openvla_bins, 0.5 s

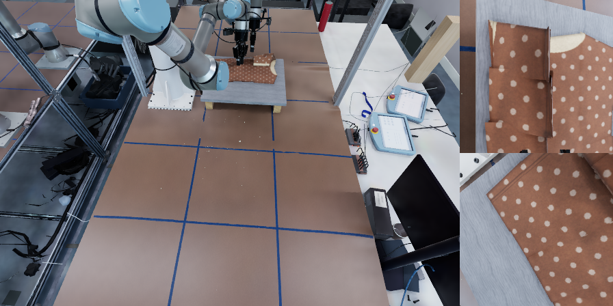R 57 -516 1337, -3 84 54, 51 -45 73, 36. L 135 -633 1431, -2 86 52, -8 51 -85, 36. Camera 1002, 0 -57 -82

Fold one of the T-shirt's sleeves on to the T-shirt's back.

132 128 122 131 205 182 108 128 128 128 128 128 128 106
